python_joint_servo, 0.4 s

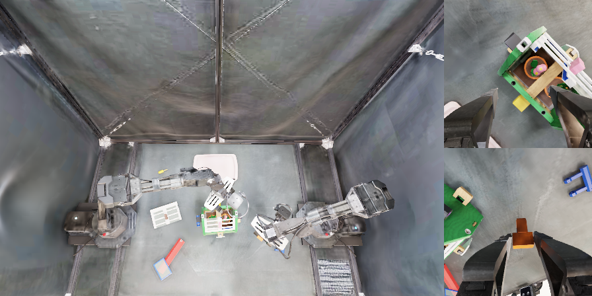R joints 17 -13 33 -5 64 147, -66 -183 132, 5 9 -99, -63 -77 -10, 25. L joints 14 20 -9 -20 65 56, 57 -36 156, -25 -31 -92, -80 60 1, 61. Camera -208 8 1243, 44 -2 -90, 0 -100 3
right.servo_j([0.289, -0.220, 0.581, -0.089, 1.119, 2.574])
right.gripper.move(0.025)
left.servo_j([0.252, 0.350, -0.155, -0.345, 1.130, 0.975])
left.gripper.move(0.061)

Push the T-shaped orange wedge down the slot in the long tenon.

right.servo_j([0.108, -0.294, 0.680, 0.078, 0.934, 2.575])
right.gripper.move(0.000)
left.servo_j([0.252, 0.344, -0.153, -0.346, 1.123, 0.976])
left.gripper.move(0.062)
